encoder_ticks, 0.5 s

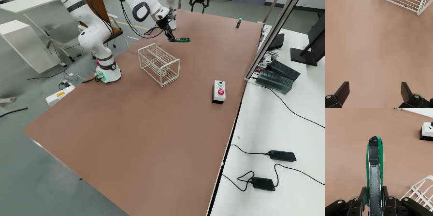R joints 8 -21 40 -156 9 171 15, 372 -162 251, 49 27 -83, 47 -88 -2, 31. L joints 16 -5 -54 -113 -14 117 58, 430 141 343, 1 -19 -98, -100 -1 -1, 88. Camera 814 -1087 757, -30 51 -80, 87 50 -1
2143,1808,2503,275,2147,3993,2221,31,2227,1994,1429,758,1885,3376,2703,88

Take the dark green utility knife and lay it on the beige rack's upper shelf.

1963,1549,2798,312,2193,3678,2738,0,2227,1996,1429,757,1885,3378,2703,88
